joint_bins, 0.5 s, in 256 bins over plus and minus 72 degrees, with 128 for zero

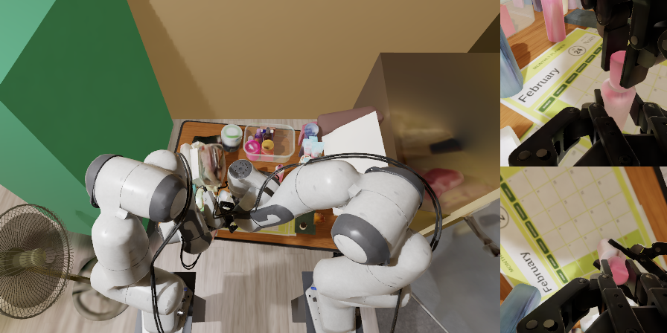R joints -9 6 54 -147 -13 150 -1, 305 21 94, 0 -1 -100, -82 57 -1, 21. L joints -18 18 -4 -164 -138 114 2, 306 21 45, 38 -83 -42, -91 -41 -1, 31. Camera -92 5 1207, 47 -1 -88, -1 -100 1

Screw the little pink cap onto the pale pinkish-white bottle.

128 122 130 128 139 125 120 2 128 128 128 128 128 128 128 1
